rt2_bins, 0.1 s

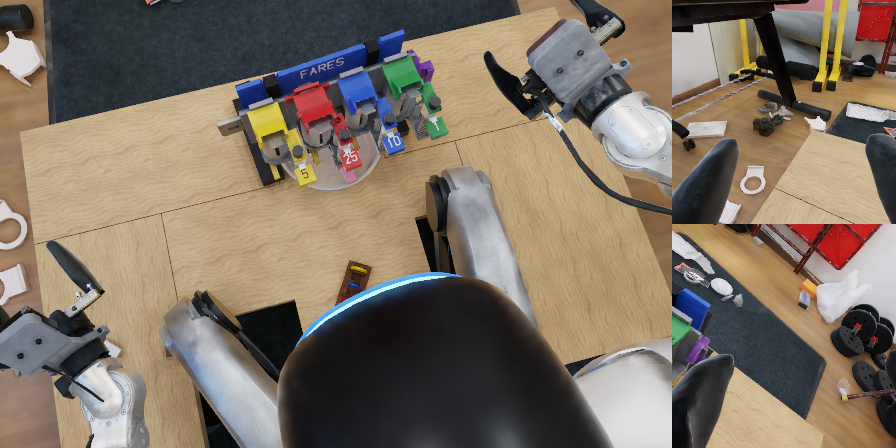R 334 -273 468, 96 7 -27, 21 -82 53, 85. L 317 331 364, 95 32 1, 32 -95 -3, 79. Camera 118 34 942, 21 -9 -97, -38 -92 0

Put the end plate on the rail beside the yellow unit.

0 128 128 128 128 128 128 0 123 129 119 123 133 133 15
